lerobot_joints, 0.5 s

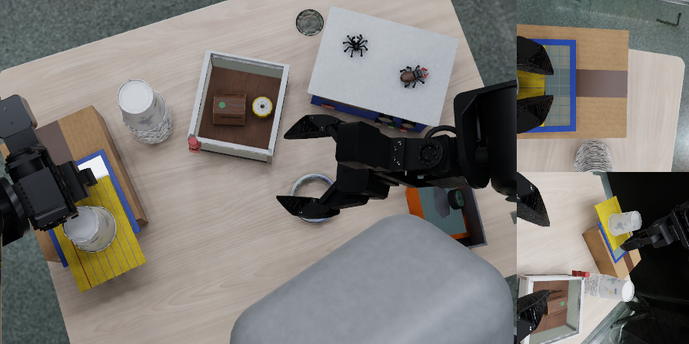R joints -58 -66 99 -131 -54 18 -8, 310 -34 212, 32 69 -64, 91 -42 0, 81. L joints -14 36 -16 -92 104 65 70, 399 275 101, 20 2 -98, 12 -99 0, 26. Camera 157 50 1233, 15 -5 -99, -31 -95 0
{"right_j1.pos": -58.0, "right_j2.pos": -65.7, "right_j3.pos": 99.4, "right_j4.pos": -130.8, "right_j5.pos": -53.9, "right_j6.pos": 18.4, "right_j7.pos": -8.1, "right_grip.pos": 88, "left_j1.pos": -14.5, "left_j2.pos": 35.9, "left_j3.pos": -16.4, "left_j4.pos": -92.3, "left_j5.pos": 104.1, "left_j6.pos": 65.1, "left_j7.pos": 69.9, "left_grip.pos": 28}

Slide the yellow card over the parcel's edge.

{"right_j1.pos": -58.0, "right_j2.pos": -65.7, "right_j3.pos": 99.4, "right_j4.pos": -130.8, "right_j5.pos": -53.9, "right_j6.pos": 18.4, "right_j7.pos": -8.1, "right_grip.pos": 88, "left_j1.pos": -13.7, "left_j2.pos": 36.4, "left_j3.pos": -15.6, "left_j4.pos": -94.2, "left_j5.pos": 106.9, "left_j6.pos": 64.9, "left_j7.pos": 72.7, "left_grip.pos": 27}
